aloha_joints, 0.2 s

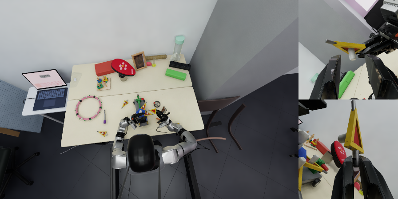R joints -24 -58 53 10 -8 -49 -42, 290 -103 151, 66 65 39, 27 -69 67, 8. L joints -28 18 -15 16 -6 -54 -49, 261 -15 168, 17 -94 30, -60 -34 -72, 31. Camera 45 -41 994, 38 -2 -93, -9 -100 -2
[-0.484, 0.314, -0.269, 0.284, -0.099, -0.942, -0.864, 0.38, -0.415, -1.019, 0.926, 0.170, -0.136, -0.855, -0.732, 0.10]

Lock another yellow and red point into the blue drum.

[-0.484, 0.314, -0.269, 0.285, -0.099, -0.942, -0.864, 0.36, -0.401, -0.975, 0.915, 0.146, -0.194, -0.864, -0.783, 0.00]
